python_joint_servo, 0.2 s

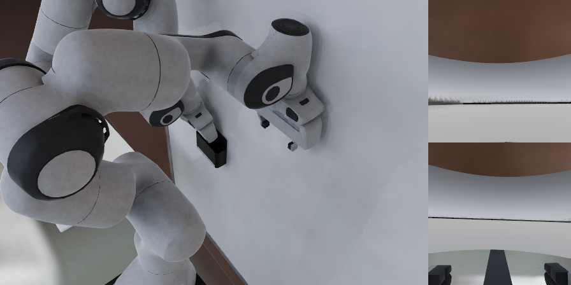R joints -1 -39 0 -158 0 121 46, 337 -257 496, 4 -1 -100, -3 -100 1, 78. L joints -25 28 -3 -157 -25 202 47, 384 114 194, 30 0 -95, -8 -100 -3, 32. Camera -191 -673 1172, 43 53 -73, 78 -63 0
right.servo_j([-0.017, -0.688, -0.001, -2.757, -0.008, 2.109, 0.802])
right.gripper.move(0.078)
left.servo_j([-0.444, 0.493, -0.052, -2.736, -0.441, 3.534, 0.819])
left.gripper.move(0.032)

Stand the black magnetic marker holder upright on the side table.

left.servo_j([-0.406, 0.513, -0.076, -2.727, -0.394, 3.540, 0.779])
left.gripper.move(0.031)
